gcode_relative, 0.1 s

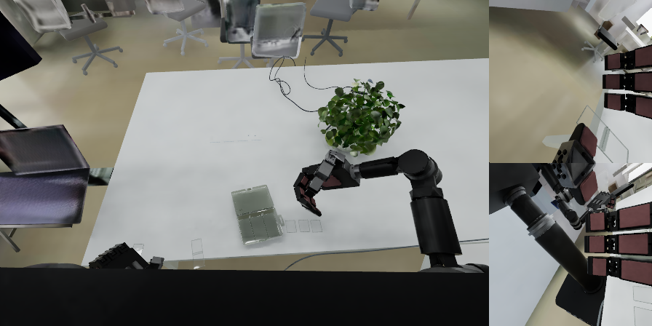R 439 -173 258, -6 99 13, -25 11 -96, 30, tips -23 93 159, -36 120 149, -40 142 127, -37 163 103. L 267 441 29, 75 16 -64, 12 -99 -10, 62, tips -25 -97 158, -18 -159 171, -25 -181 146, -25 -201 120. Base. Camera 110 -2 933, 57 3 -82, 1 -100 -2

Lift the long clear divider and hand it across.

T1 G91 G1 X0.0 Y0.0 Z0.0 A0.0 B0.0 C0.0 S29.9
T2 G91 G1 X0.0 Y-0.2 Z-1.9 A0.0 B0.0 C0.0 S61.3
